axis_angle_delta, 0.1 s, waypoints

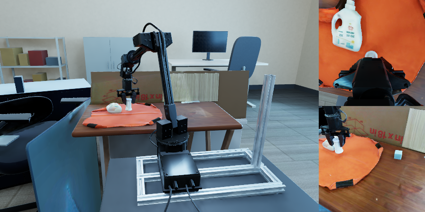R 316 133 59, 2 0 -100, 33 -94 1, 28. Camera -575 108 316, 95 -11 -30, -12 -99 1

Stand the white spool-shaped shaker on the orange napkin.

position: -0.2 0.3 -1.0; rotation: -0.21 0.80 -0.57 1.3; gripper: 0.0
